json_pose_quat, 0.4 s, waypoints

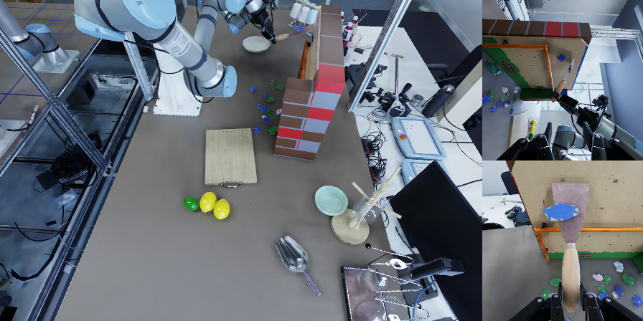R 514 114 323, 58 -11 -81, -16 -99 2, 29. L 429 304 352, 34 -94 3, 0 4 100, 54. Camera 420 -1129 1000, -3 58 -82, 100 6 1
{"right": {"position": [0.514, 0.114, 0.323], "rotation": [0.036, 0.948, -0.071, 0.309], "gripper": 0.029}, "left": {"position": [0.429, 0.304, 0.352], "rotation": [0.709, 0.684, 0.124, 0.119], "gripper": 0.054}}

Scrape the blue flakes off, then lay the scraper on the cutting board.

{"right": {"position": [0.502, 0.110, 0.249], "rotation": [0.033, 0.955, -0.071, 0.287], "gripper": 0.000}, "left": {"gripper": 0.055}}
